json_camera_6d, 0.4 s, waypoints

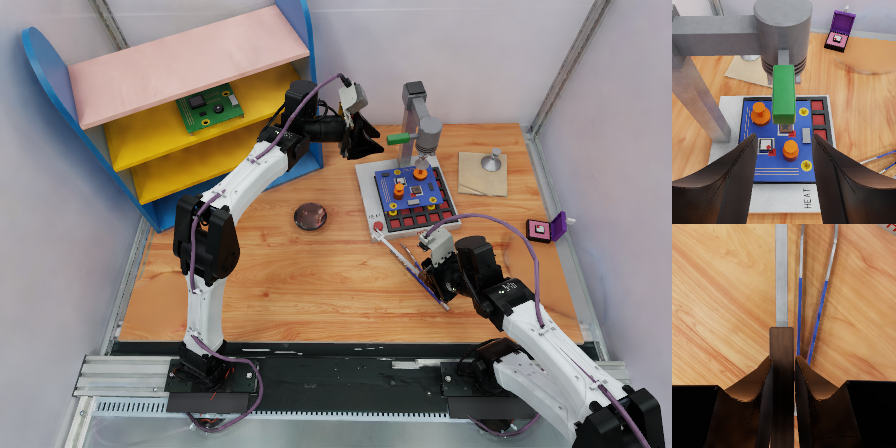R 215 129 936, -44 -11 89, 77 -55 32, 16. L 91 -188 907, 98 -6 20, 15 84 -52, 41. Camera 966, -4 -52 -85
{"right": {"position": [0.215, 0.129, 0.936], "rotation": [-0.453, -0.829, -0.328, 0.774, -0.548, 0.316], "gripper": 0.016}, "left": {"position": [0.091, -0.188, 0.907], "rotation": [0.136, -0.542, -0.829, 0.154, 0.838, -0.523], "gripper": 0.041}}

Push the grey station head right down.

{"right": {"position": [0.120, 0.133, 0.960], "rotation": [-0.408, -0.837, -0.365, 0.807, -0.518, 0.284], "gripper": 0.000}, "left": {"position": [0.093, -0.190, 0.905], "rotation": [0.130, -0.538, -0.833, 0.159, 0.841, -0.518], "gripper": 0.041}}
